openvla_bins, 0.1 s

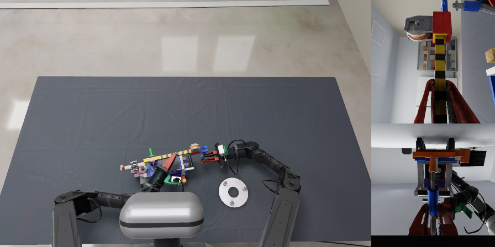R 83 161 1152, -98 13 -11, 17 89 -43, 15. L -50 134 1032, 54 -75 38, 0 45 89, 12. Camera 1208, 2 -45 -89

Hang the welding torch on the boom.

127 128 128 128 127 127 0 128 128 128 128 128 128 0
